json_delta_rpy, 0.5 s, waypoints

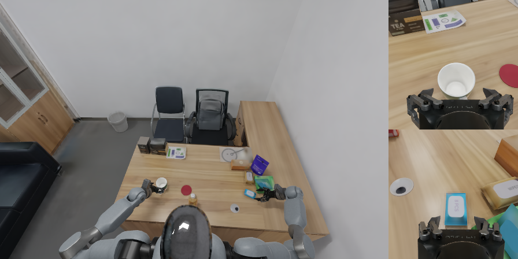R 466 -464 38, 27 59 -76, 91 -42 0, 71. L 470 285 103, 60 -23 -77, -34 -94 1, 102. Camera -94 -28 1346, 68 5 -73, 6 -100 -1

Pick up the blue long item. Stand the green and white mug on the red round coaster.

{"right": {"position": {"x": 6.1, "y": 19.0, "z": -26.4}, "rotation": {"roll": 0.2, "pitch": 0.3, "yaw": 0.0}, "grip": 0.65}, "left": {"position": {"x": 34.0, "y": -9.0, "z": -43.5}, "rotation": {"roll": 0.2, "pitch": 0.1, "yaw": 0.2}, "grip": 0.97}}
